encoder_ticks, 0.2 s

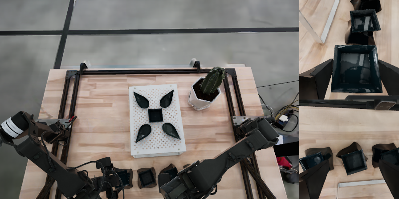R joints 30 117 108 -73 -7 -61, -230 -98 150, -17 8 -98, -2 100 8, 72. L joints -47 100 59 -29 -33 -55, -208 143 80, 15 -62 -77, -97 -24 1, 60. Camera -191 22 914, 39 -1 -92, -2 -100 0
2393,3380,3279,1222,1973,1357,72,1515,3180,2719,1718,1669,1422,60

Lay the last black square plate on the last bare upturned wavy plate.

2393,3380,3279,1222,1973,1357,73,1515,3183,2720,1718,1667,1419,18
